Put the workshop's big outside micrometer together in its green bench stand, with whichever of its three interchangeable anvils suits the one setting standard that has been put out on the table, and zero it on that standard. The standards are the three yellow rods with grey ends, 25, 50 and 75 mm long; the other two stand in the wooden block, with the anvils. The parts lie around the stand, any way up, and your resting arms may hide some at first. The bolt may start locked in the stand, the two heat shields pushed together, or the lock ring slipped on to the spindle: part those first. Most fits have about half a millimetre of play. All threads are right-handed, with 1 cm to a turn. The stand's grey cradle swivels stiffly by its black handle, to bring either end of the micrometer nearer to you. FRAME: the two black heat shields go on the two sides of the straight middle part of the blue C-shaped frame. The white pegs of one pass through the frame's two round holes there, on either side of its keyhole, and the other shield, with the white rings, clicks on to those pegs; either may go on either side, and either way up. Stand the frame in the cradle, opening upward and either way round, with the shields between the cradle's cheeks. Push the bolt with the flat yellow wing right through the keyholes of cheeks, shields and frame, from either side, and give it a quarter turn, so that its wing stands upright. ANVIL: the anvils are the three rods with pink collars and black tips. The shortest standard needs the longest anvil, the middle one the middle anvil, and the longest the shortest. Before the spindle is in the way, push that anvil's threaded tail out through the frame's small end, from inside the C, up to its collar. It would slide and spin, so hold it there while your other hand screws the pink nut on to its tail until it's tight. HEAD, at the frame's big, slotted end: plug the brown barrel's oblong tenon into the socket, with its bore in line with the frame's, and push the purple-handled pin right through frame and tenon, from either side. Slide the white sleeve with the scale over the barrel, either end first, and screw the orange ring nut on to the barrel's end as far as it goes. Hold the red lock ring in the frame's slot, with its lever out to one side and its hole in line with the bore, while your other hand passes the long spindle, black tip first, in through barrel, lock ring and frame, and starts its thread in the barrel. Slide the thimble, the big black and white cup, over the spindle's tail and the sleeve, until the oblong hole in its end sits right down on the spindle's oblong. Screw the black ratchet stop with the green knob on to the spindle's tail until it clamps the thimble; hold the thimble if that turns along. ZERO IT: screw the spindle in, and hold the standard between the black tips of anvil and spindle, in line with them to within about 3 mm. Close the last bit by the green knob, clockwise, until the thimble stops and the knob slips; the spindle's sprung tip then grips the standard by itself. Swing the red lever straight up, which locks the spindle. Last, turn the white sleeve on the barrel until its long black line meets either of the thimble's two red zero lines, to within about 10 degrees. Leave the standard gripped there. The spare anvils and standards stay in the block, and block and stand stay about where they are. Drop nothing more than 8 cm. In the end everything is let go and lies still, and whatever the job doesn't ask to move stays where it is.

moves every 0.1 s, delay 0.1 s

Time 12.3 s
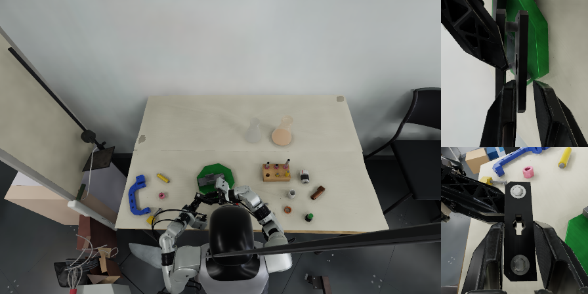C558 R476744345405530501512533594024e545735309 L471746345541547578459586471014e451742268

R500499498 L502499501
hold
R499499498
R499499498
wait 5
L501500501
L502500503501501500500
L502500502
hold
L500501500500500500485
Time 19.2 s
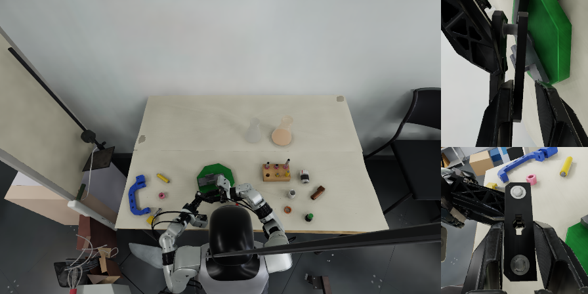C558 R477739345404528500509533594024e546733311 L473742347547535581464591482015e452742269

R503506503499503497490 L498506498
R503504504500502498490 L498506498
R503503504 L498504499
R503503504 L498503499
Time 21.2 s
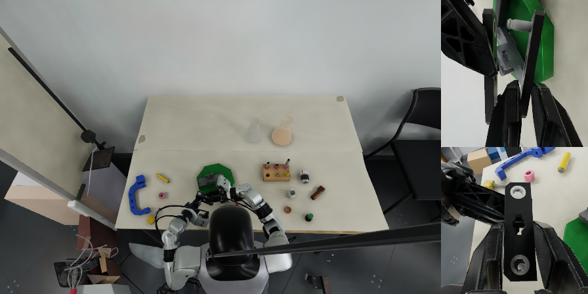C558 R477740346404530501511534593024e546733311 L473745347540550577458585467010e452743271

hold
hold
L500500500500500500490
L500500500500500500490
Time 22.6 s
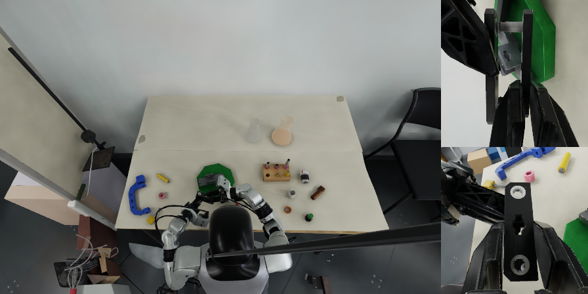C558 R477740346404529500511534593024e546733311 L473745347541549577459585468006e451743271

L492508498496497500494
L492506498495496499494
L492505498495496498494
L491505498493495497494
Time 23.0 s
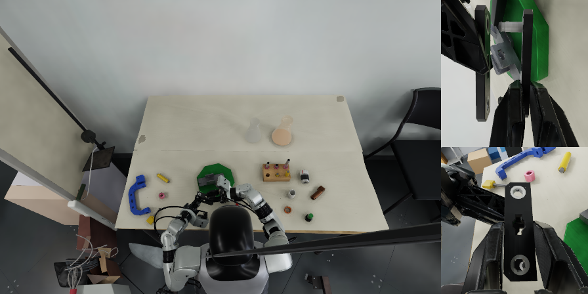C558 R477740345404530500511534593024e546733311 L472746346541550576461585465006e451742270

L490505497492495497494
L488505497490493496494
L486505496489492495494
L484506496486491494494
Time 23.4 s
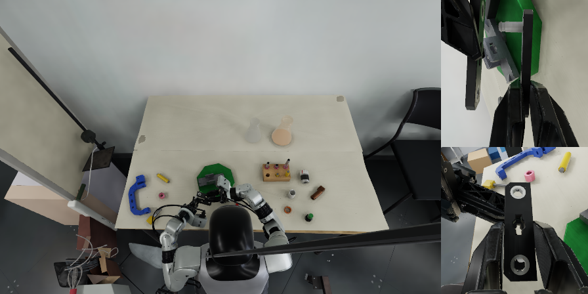C558 R477740345404530500511534593024e546733311 L469747346539555574467583455006e451742270

L482505495484490493494
L481505495483489492494
L480505494483488491494
L480505494483488491494
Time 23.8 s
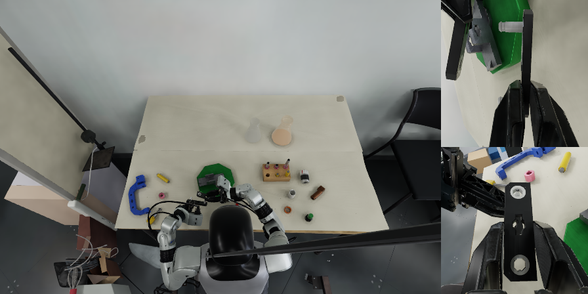C558 R477740345404530500511534593024e546733311 L463749344536564567481576438006e449742271

L480506494482488492494
L486504496488492495494
L490508498492494497494e490494497
L492511498495496498494e491494494
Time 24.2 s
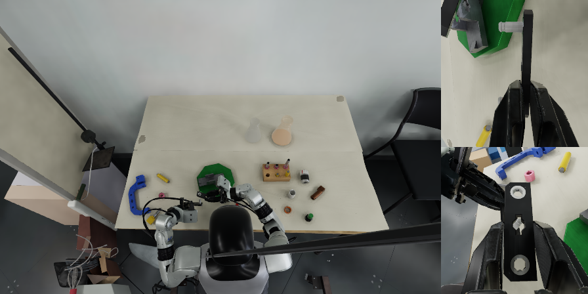C558 R477740345404530500511534593024e546733311 L459750342536571560495566425006e447741273

L494513498495497498494
L496511499496497498494
L495511498496497499494
L495511498496497499494
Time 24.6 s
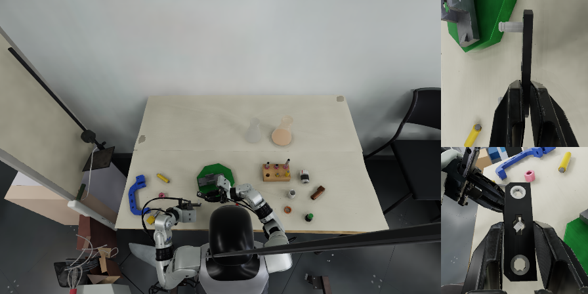C558 R477740345404530500511534593024e546733311 L457753342536573558499563422006e445740272

L494512498496497500494
L495509498497498500494e495497496
L495506498e495496496
L497504498
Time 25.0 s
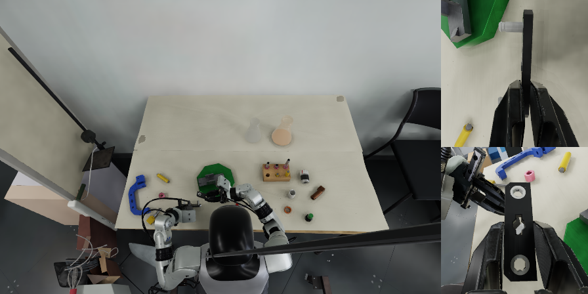C558 R477740345404530500511534593024e546733311 L457755342536574557501561420006e445740271

L498502499
L497503499
L497503499
L497502499
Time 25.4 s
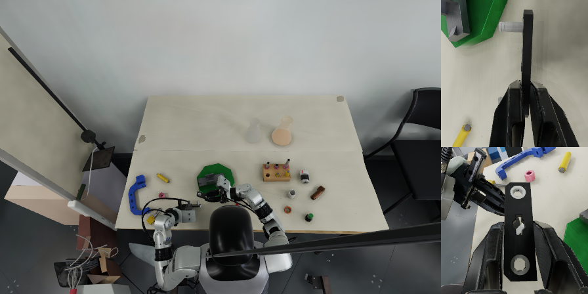C558 R477740345404530500511534593024e546733311 L456756342536574557502560420006e445739271

L498501499
L498500499
hold
hold
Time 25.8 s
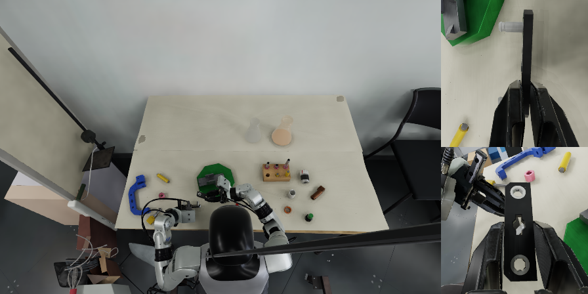C558 R477740345404530500511534593024e546733311 L456756341536575556502560420006e445739271

hold
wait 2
L500505501504499501494
L499510501507499501494
L500510501506500501494
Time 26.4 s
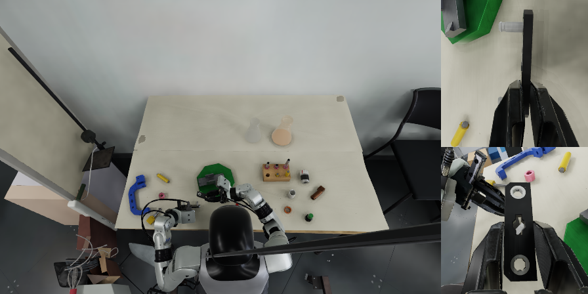C558 R477740345404530500511534593024e546733311 L455757341534574558502562421006e445739270

L501508501
L502505501
L503505500
L503503500
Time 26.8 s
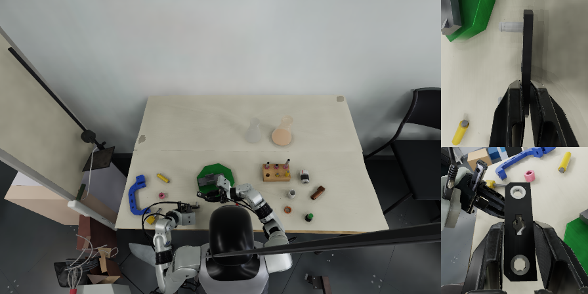C558 R477740345404530500511534593024e546733311 L455759342533572561501565424006e446739268

L503502500
L502502500499500498514
L502502500499500498509
L502501500500500499505
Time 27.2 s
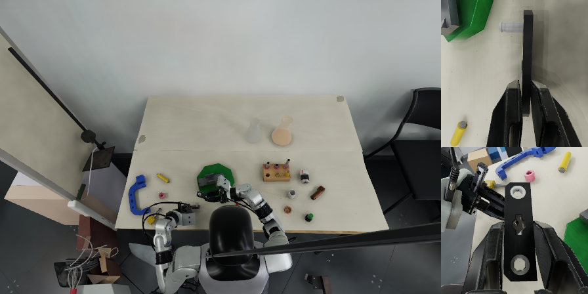C558 R477740345404530500511534593024e546733311 L455760341533572561501564423012e446739268

L502499500
hold
hold
L499497498
L498494495
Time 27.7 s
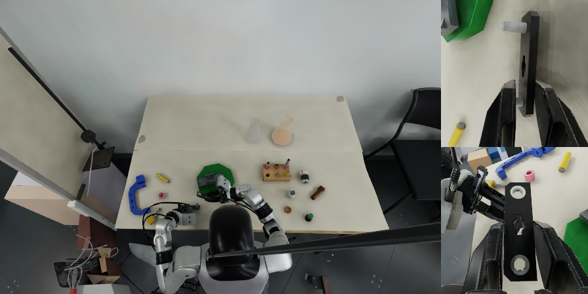C558 R477740345404530500511534593024e546733311 L455760341534572561501564424015e446739268

L496492493
L494490493
L490483487
L487476480
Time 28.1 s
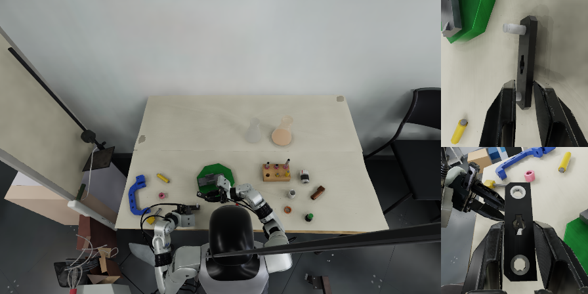C558 R477740345404530500511534593024e546733311 L455758339534572561501564423015e446739266

L490481485
L494489495
L497496500
L497499500
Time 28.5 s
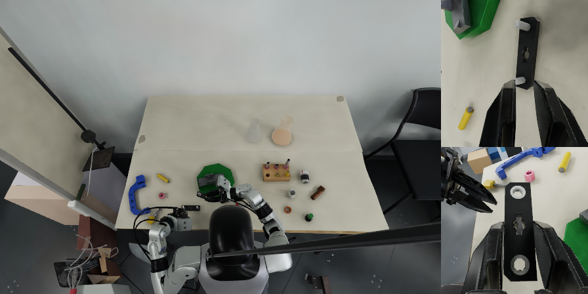C558 R477740345404530500511534593024e546733311 L453752334534571561501565424015e444736262

L497499500
L497499500
L498499500
hold
hold
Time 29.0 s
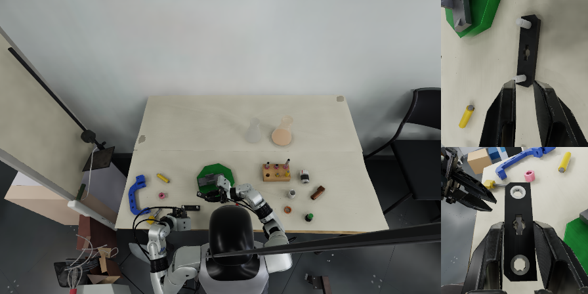C558 R477740345404530500511534593024e546733311 L452752334534571561502565424015e444736262

hold
L485500501493496501523
L470499502486493502523
L472499503488493501512
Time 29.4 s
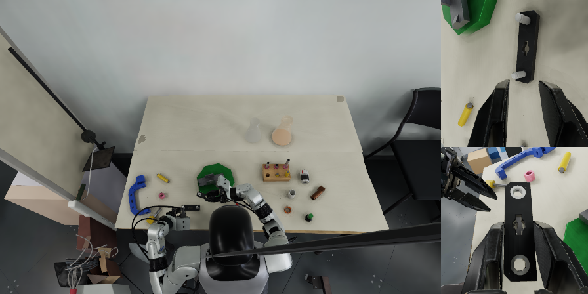C558 R477740345404530500511534593024e546733311 L449752335532575558501561421030e442735264

L470500502487492500500
L465501501485492500500e475477512
L470500502488493501500e476475508
L470501501487492500500
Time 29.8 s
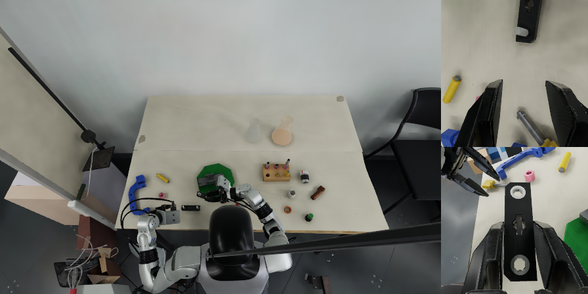C558 R477740346404530500511534593024e546733311 L438751335525584548506548412037e434730269

L467501502485491500500
L472500502488492500500
L470501501487492500500e485472513
L465500501484491502500e484465517
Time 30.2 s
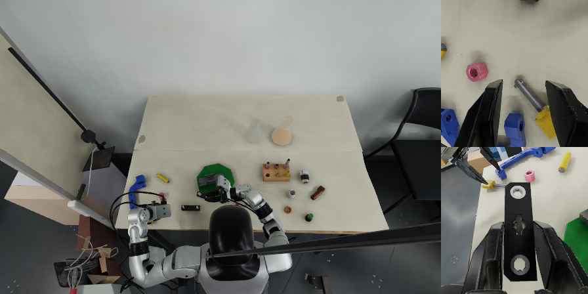C558 R477740346404530500511534593024e546733311 L428751335521591536513533407037e428722274

L470499502488492502500
L473502501489491499500
L472501501488493500500
L470498502488493502500e496474523
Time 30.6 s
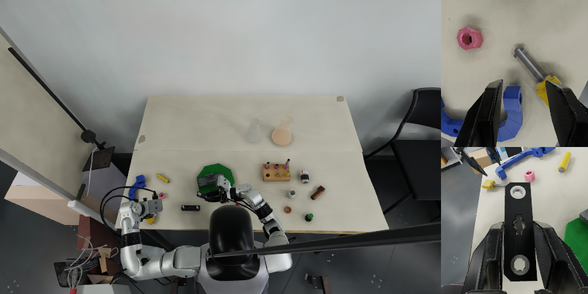C558 R477740346404530500511534593024e546733311 L418750336518596522520519404037e424713279

L479502498491495501500e497478513
L483503497492495501500
L485501500494496500500
L483498500494496502500
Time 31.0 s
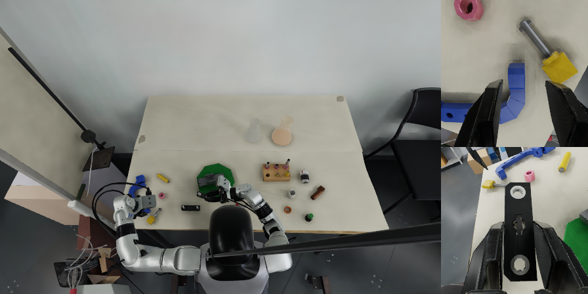C558 R477740346404530500511534593024e546733311 L412750336517598513525508403037e423707286

L482500497494496503500
L484501497494496502500
L486500498495497502500e502492511
L487501497495497502500e502491511
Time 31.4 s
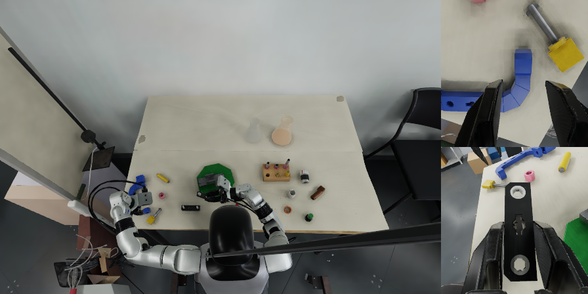C558 R477740346404530500511534593024e546733311 L408750337515599507527503404037e424707291

L488501496495497501500
L490500498497497501500
L492500497498498501500
L495501497
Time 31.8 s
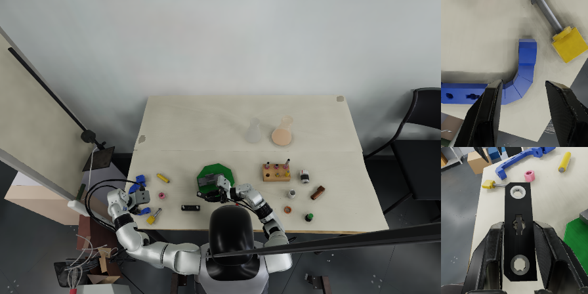C558 R477740346404530500511534593024e546733311 L405750337514599504529500404037e424705294

L497499500
L498499501
L498498501
L498499500
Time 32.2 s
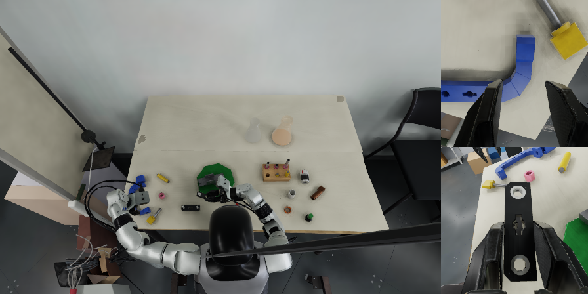C558 R477740346404530500511534593024e546733311 L405750336514599503530499404037e424705295

hold
hold
hold
hold
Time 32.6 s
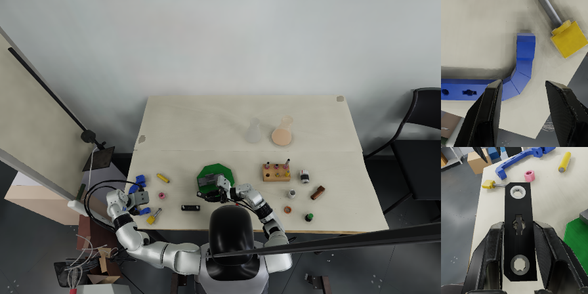C558 R477740346404530500511534593024e546733311 L404750336513599503530499405037e424705295

L501509500
L502516499
L502517499
L503515500
L502514500
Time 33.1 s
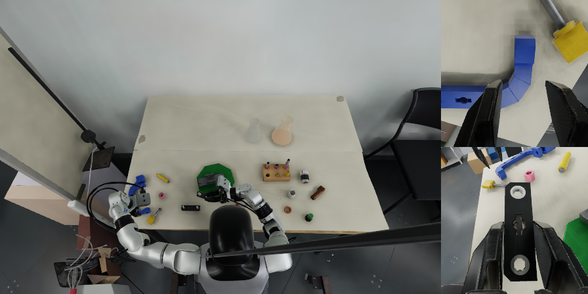C558 R477740346404530500511534593024e546733311 L405754336514599503530499405037e425707294

L502513499
L501511500
L500511499
L500508498
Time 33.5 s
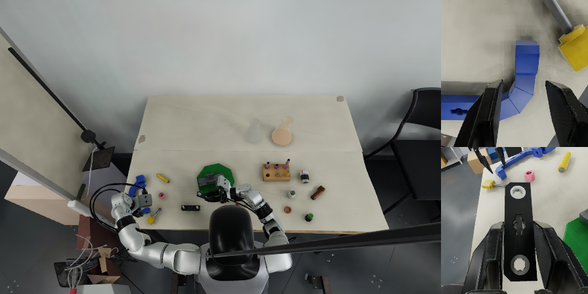C558 R477740346404530500511534593024e546733311 L405758336514599503530499405037e425708295

L501507499e500497501
L501507499e500497501
L502506500
L501504500
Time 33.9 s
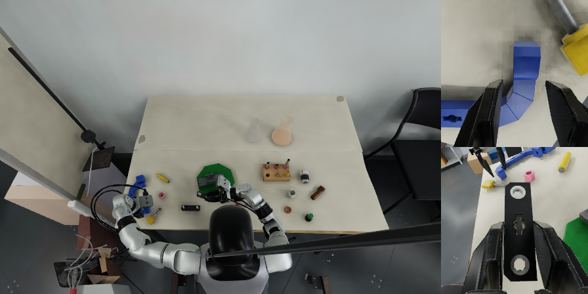C558 R477740346404530500511534593024e546733311 L405761336513599503530499404037e425708295

L501502500
L501502500
L501501500500499499463
L501502500499499500463
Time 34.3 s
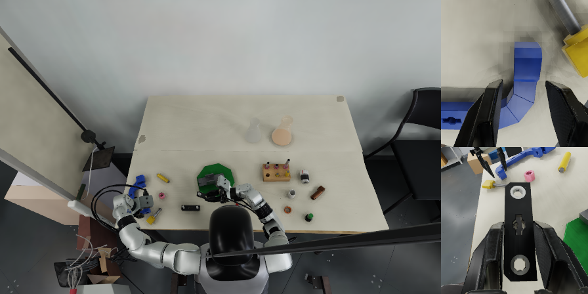C558 R477740346404530500511534593024e546733311 L405761336513599503530499405030e425708295

L501501500499500500478
L501501500500500500481
L501501499500500500481
L500501499500500500481
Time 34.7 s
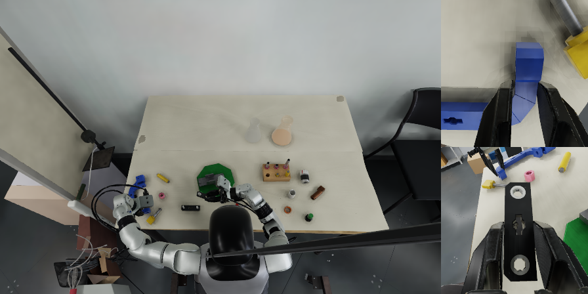C558 R477740346404530500511534593024e546733311 L405761336513599503530499405019e425708295

hold
hold
hold
hold
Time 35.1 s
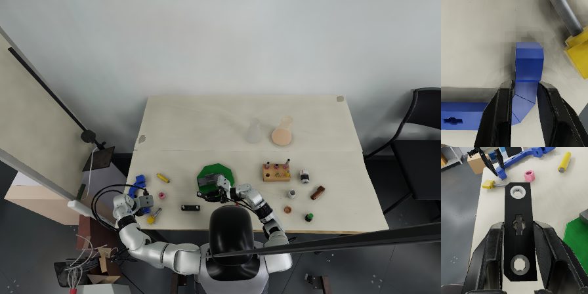C558 R477740346404530500511534593024e546733311 L405761336513599503530500405019e425708294

L503484500500503501490
L505467500501507502490
L509466502504513504490
L512472506507517505490
L514482505507520506490
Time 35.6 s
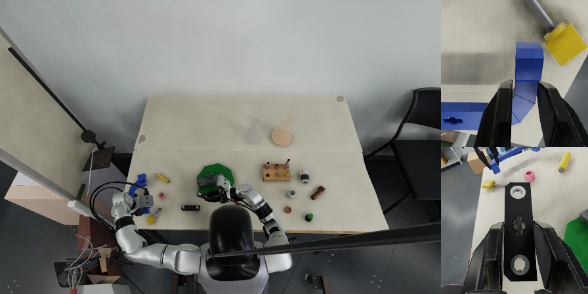C558 R477740346404530500511534593024e546733311 L407754334509600500520499402019e423703291

L515483507508521506490
L513485505508522506490
L513486505508522505490
L512488504508522504490
